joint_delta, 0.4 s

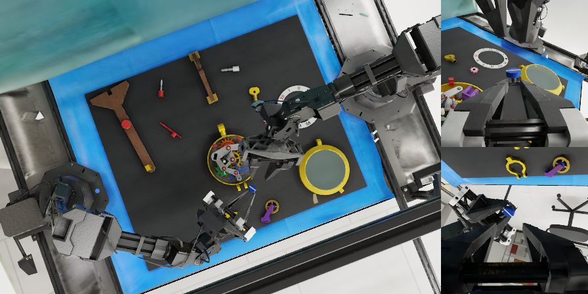R joints 4 -6 24 41 44 89, -119 -55 220, -48 48 -73, -39 -87 -31, 30. L joints -41 23 21 100 68 -149, -160 -12 175, 45 -88 -13, -85 -47 25, 14. Camera -108 43 1361, 7 -2 -100, -35 -94 0

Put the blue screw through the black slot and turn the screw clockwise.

R498502502516499510501 L500505501505504497486
